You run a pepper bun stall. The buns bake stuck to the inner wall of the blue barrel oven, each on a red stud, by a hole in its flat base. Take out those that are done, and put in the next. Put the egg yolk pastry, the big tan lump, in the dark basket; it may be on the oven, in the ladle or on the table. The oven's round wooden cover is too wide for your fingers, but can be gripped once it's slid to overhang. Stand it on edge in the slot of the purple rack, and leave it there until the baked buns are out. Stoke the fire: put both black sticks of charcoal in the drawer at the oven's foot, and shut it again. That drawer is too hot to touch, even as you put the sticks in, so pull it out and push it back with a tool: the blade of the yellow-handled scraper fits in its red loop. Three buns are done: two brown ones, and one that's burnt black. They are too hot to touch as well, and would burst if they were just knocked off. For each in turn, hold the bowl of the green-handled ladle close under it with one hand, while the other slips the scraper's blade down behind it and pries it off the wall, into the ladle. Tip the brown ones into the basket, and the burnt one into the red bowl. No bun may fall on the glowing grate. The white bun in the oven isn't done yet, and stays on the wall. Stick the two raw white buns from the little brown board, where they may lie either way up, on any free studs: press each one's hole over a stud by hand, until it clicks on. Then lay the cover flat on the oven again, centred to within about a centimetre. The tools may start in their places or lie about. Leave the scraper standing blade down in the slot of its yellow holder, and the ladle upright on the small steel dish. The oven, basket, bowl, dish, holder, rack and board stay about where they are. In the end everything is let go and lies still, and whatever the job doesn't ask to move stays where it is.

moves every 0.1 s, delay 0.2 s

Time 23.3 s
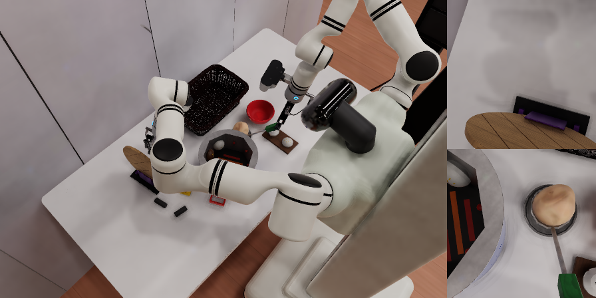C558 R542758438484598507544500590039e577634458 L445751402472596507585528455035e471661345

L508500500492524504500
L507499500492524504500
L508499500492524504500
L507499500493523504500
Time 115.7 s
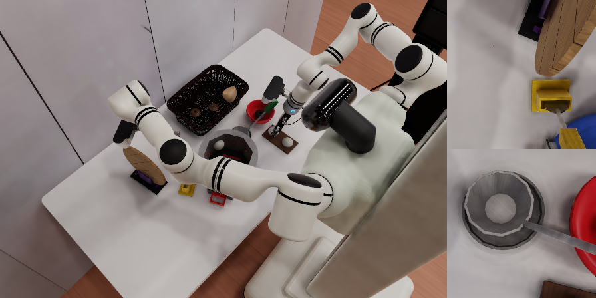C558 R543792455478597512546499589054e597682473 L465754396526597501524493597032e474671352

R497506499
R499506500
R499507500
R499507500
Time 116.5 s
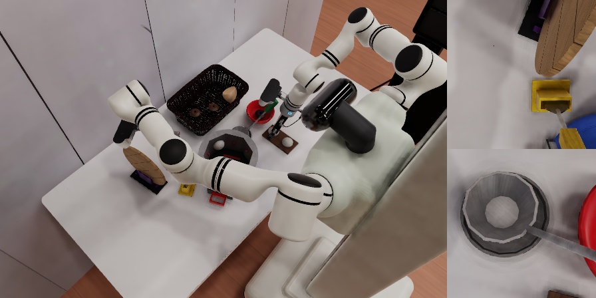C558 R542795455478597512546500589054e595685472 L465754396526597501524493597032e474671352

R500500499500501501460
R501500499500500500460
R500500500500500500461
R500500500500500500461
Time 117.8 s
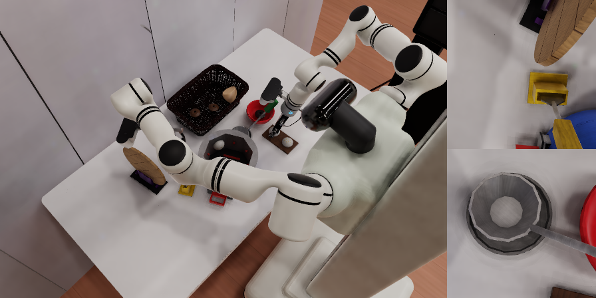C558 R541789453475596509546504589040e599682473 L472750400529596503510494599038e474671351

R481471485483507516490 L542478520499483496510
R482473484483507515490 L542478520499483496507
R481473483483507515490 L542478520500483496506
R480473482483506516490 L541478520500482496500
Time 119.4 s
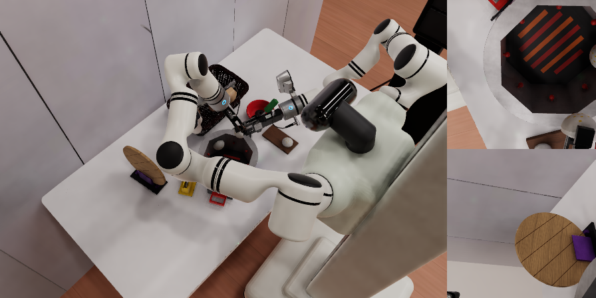C558 R505749420406518470514598516040e617697467 L508730418537591519452500588052e473669351

R487490485491505510490
R492493487493503507490
R496495494496502503490
R499498496
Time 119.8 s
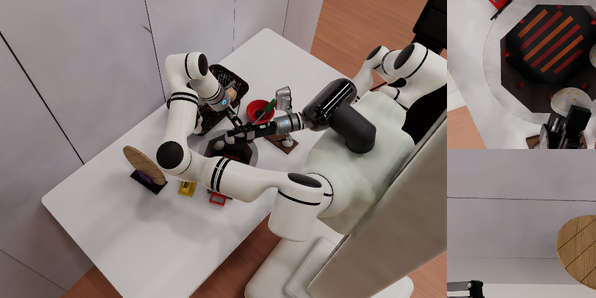C558 R499745414403501477501600501040e615709459 L508730418537591520452500588052e473669351

hold
hold
hold
L490509494
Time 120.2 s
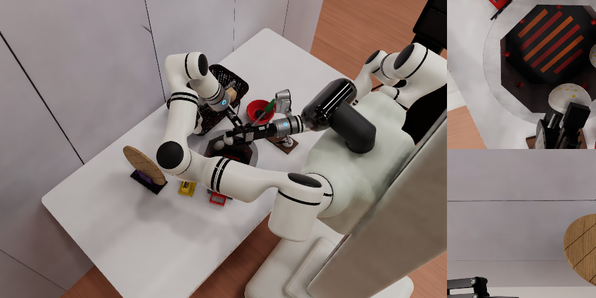C558 R499744413403500477500600500040e614711457 L508730418537591520452500588052e473670350

L480519489
L477522486
L480518489
L484514492
L490508496
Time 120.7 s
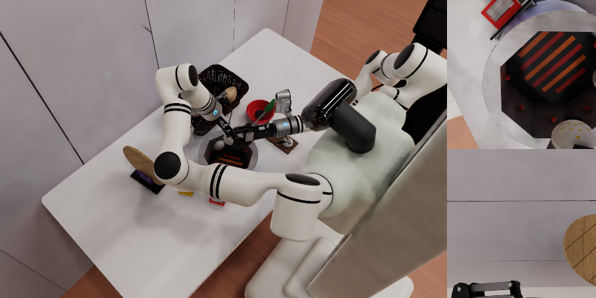C558 R499744413403500477500600500040e614711457 L501738413537591519453500588052e472673346

L496508498
L500510500
L501511500
L502509501
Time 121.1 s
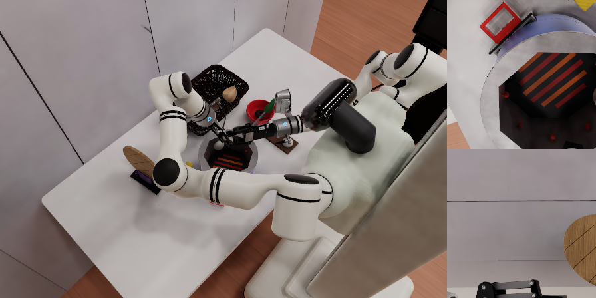C558 R499744413403500477500600500040e614711457 L499742412536591520452501587052e472675344

L501507500
L501506500
L502506501
L503506502
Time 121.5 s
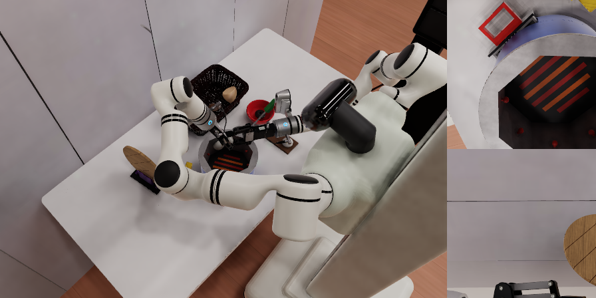C558 R499744413403500477500600500040e614711457 L499745412536591520452501588052e472677344

L503505501
L502503500
hold
L500500500500501500460
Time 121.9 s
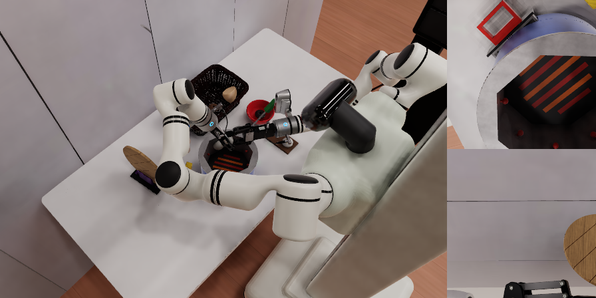C558 R499744413403500477500600500040e614711457 L500747413537591519452500588052e473678344

L500500500500501500460
L500500500500500500460
L500500500500500500461
L500500500500500500461
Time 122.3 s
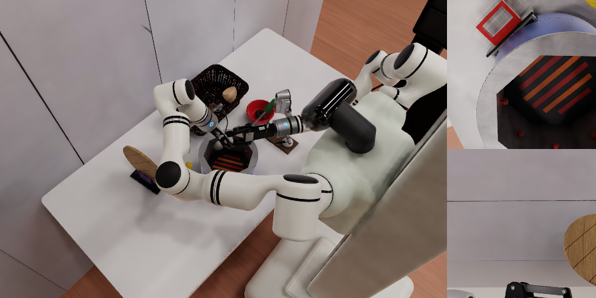C558 R499744413403500477500600500040e614711457 L500747413537591520452500588039e473679344

L500500500500500500461
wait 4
R500500500501500500514
R500500500501500500513
R500500501500500500511
hold
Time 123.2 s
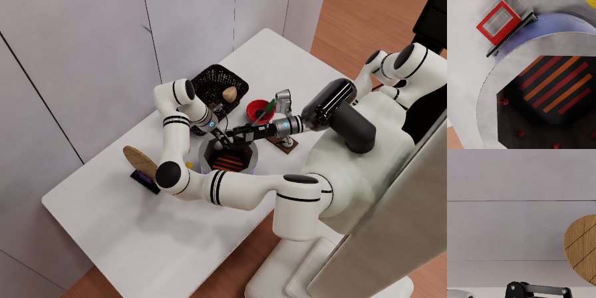C558 R499744413403500477500600501049e615711457 L500747413537591520452500588039e473679344

hold
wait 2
R512500502
R524500504
R530501498
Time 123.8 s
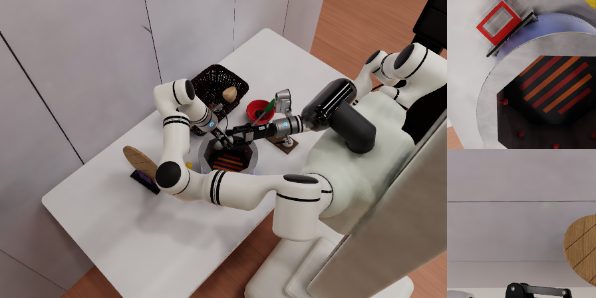C558 R500744413403500477500600500051e616710457 L500747413537591520452500588039e473679344

R529501490
R525500483
R521500483
R515500487
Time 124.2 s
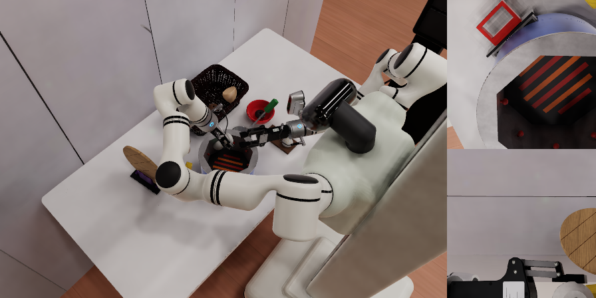C558 R512744410403501477500600501051e623709457 L500747413537591520452500588039e473679344

R510500491
R505499496
R502499498
hold
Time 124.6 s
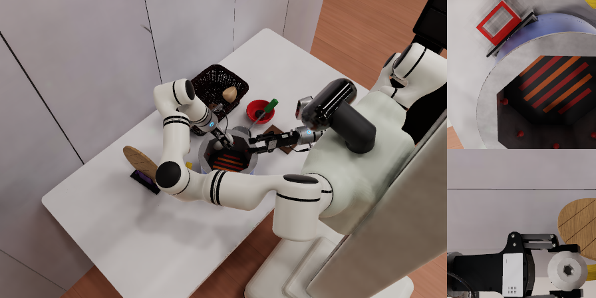C558 R516744406403501477500600501051e628710455 L500747413537591520452500588039e473679344

hold
L507506504
L514512509
L515512509
L511508507
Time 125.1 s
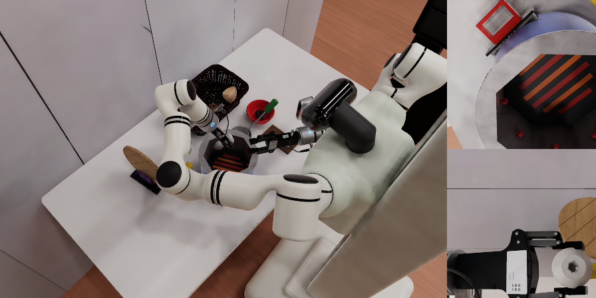C558 R516744406403500477500600500051e628710455 L502750414536591519452501588039e473680345

L505504503
L502501501
hold
hold
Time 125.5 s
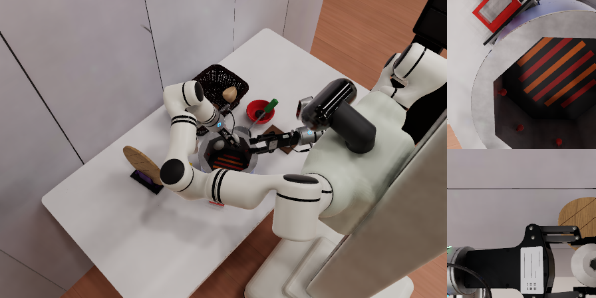C558 R516744406403500477500600500051e628710455 L505752416537591519452501588039e475682347

L501515501
L501530501
L502524499
L502524500
L501531501
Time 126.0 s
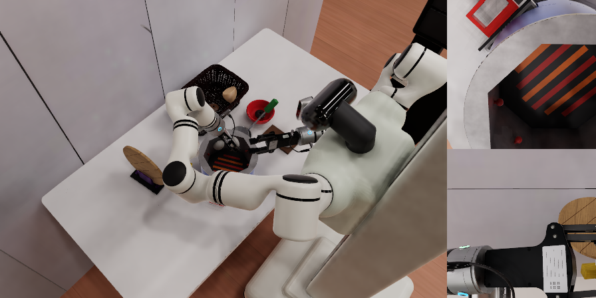C558 R516744406403500477500600500051e628710454 L505760416536591519452501588039e476686347

L501525499
L503523501
L504527502
L504524499
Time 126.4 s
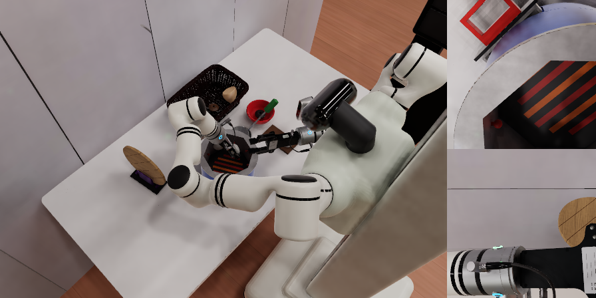C558 R516744406403500477500600500051e628710454 L506769417536591520453500588039e479690347

L508515503
L510512506
L510509505
L508504504
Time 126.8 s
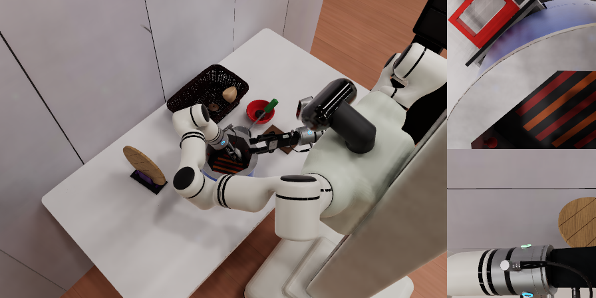C558 R516744406403500477500600500051e628710455 L509777418537591519452500588039e481694348

L508501504
L505500503
L505499503
L506500504
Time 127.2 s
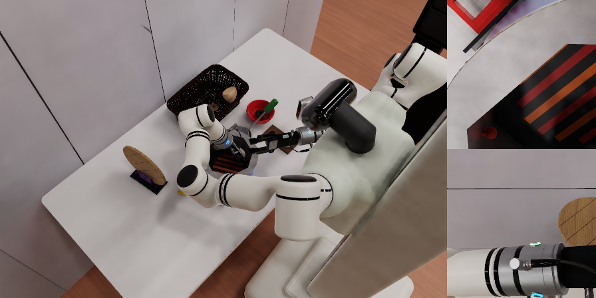C558 R516744406403500477500600500051e628710455 L511778419537591519452501588039e483695350

L505500503
L504500502
L505499503
L506499504
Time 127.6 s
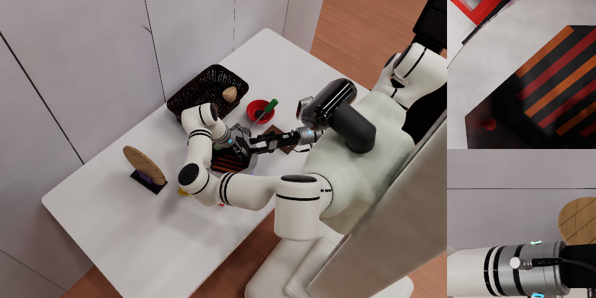C558 R516744406403500477500600500051e628710455 L513779420536591519452501588039e483695351

L507499504
L506500503
L503500501
hold
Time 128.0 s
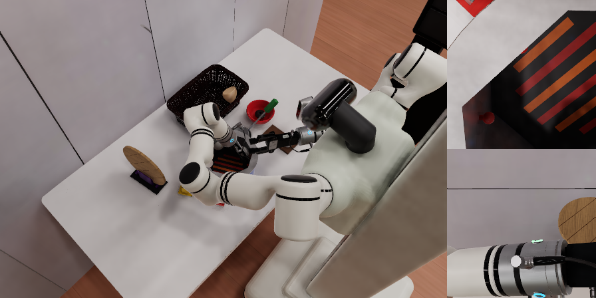C558 R516744406403500477500600500051e628710455 L514779421536591519452500588039e484695352

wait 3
R510510515511499496500 L502500500
R521519530521499493500 L502500501
R527525537525501490500 L502500501
R529527532524502488500 L502500501
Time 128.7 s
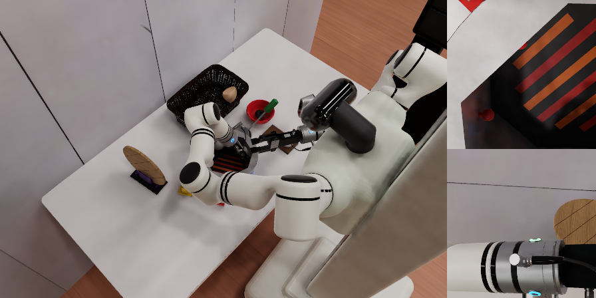C558 R520747411403508476504599516051e632706456 L514779421536591519452500588039e484695352

R532528527522504487500 L502500501500500500514
R535528523522505486500 L502500501500500500506
R537531517521505486500
R537534515520505486500
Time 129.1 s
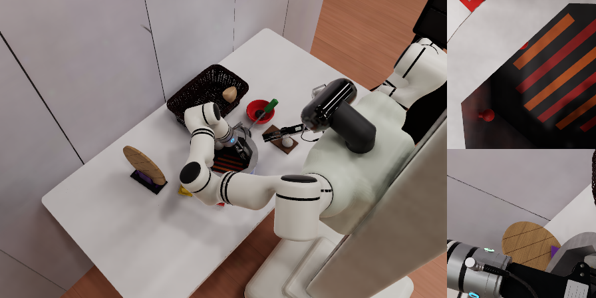C558 R532757423405530488520584550051e646698453 L515779421537591519452501588047e484695352

R536536512520505485500 L491497495
R534534509519506486500 L482495491
R534536506518506487500e518507441 L476487488
R532536506518506487500e507506453 L475480488
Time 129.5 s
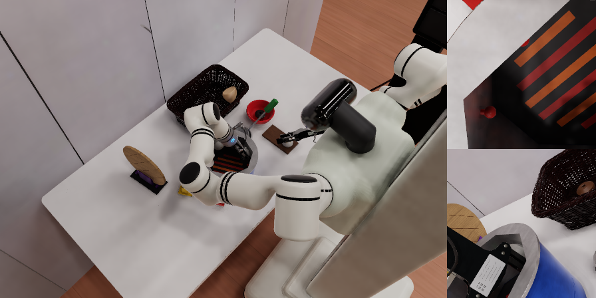C558 R547771429413549507537555575051e660698435 L513778420537591520453500588045e482694351

R531536509520506487500 L479473490
R531535508520505488500 L483470491
R527530507518504489500 L488476494
R522525507517503491500 L490483496
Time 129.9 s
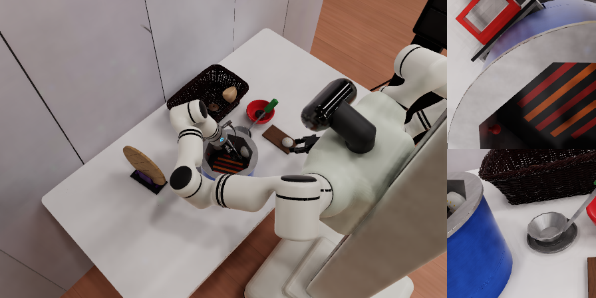C558 R561787432425560528549522584051e663701416 L506768416537591519452501588045e478690347

R514517505512503494500 L494492497
R509511504508502496500 L496497499
R504505503504501498500 L498500499
R501502500 L498500499
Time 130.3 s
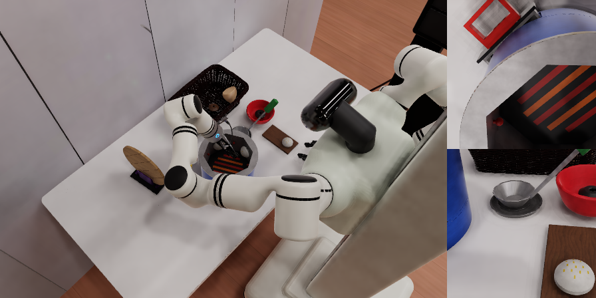C558 R568795435432560542553501585051e661704407 L504764415537591519452500588045e476687345

L498500499
L498500499
L498500499
hold
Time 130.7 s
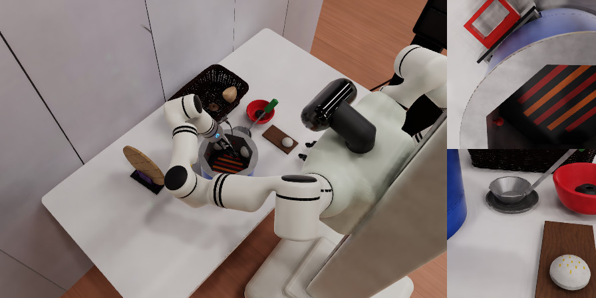C558 R568795434433560543553500585051e660705406 L503764415537591519452500588045e476687345

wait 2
R488496508
R478492515
R477491513
R482498509
